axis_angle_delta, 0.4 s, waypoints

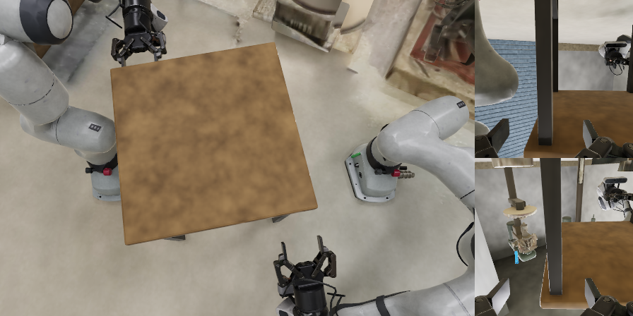R -291 -137 342, 93 16 33, -18 98 1, 88. L 167 293 370, -99 -16 2, 16 -99 0, 87. Camera -314 17 1127, 28 1 -96, 1 -100 0

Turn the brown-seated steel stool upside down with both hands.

right position: 0.3 0.4 0.7; rotation: -0.20 -0.93 0.32 1.5
left position: -0.9 -0.3 0.6; rotation: 0.15 -0.16 0.97 0.9
